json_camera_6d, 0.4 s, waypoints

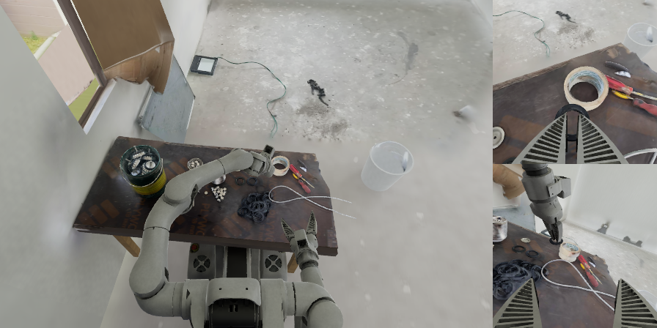R 215 224 1270, -3 -58 81, 95 -28 -16, 119. L 111 22 1489, 24 7 97, 88 40 -25, 15. Camera 1354, 2 -55 -83
{"right": {"position": [0.215, 0.224, 1.270], "rotation": [-0.317, -0.766, -0.559, 0.948, -0.275, -0.161], "gripper": 0.119}, "left": {"position": [0.111, 0.022, 1.489], "rotation": [0.407, -0.913, -0.032, 0.881, 0.401, -0.252], "gripper": 0.015}}

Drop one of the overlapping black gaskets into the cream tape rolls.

{"right": {"position": [0.215, 0.224, 1.270], "rotation": [-0.317, -0.766, -0.559, 0.948, -0.275, -0.161], "gripper": 0.119}, "left": {"position": [0.163, -0.013, 1.521], "rotation": [0.345, -0.918, -0.196, 0.889, 0.386, -0.245], "gripper": 0.032}}
